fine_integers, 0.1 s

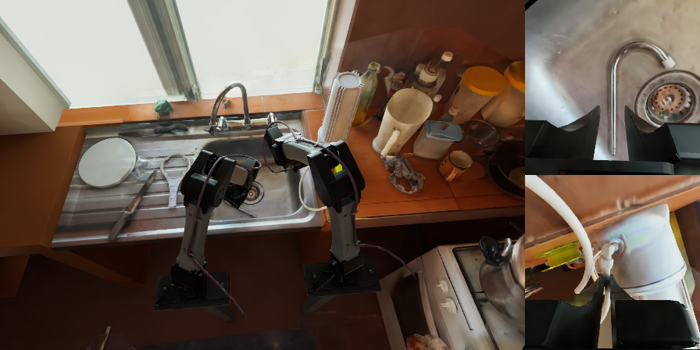R 401 -229 263, 36 -71 -61, 92 16 35, 7. L 339 110 57, 24 40 -88, 85 -53 -2, 31. Camera -162 12 1085, 52 -2 -86, -8 -100 -2
40118,-22901,26346,15878,15971,-3495,711,33896,10957,5673,-24816,-13610,-6057,3051

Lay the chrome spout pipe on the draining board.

40096,-22868,26331,15893,15986,-3485,0,33896,10957,5673,-24830,-13603,-6041,3144
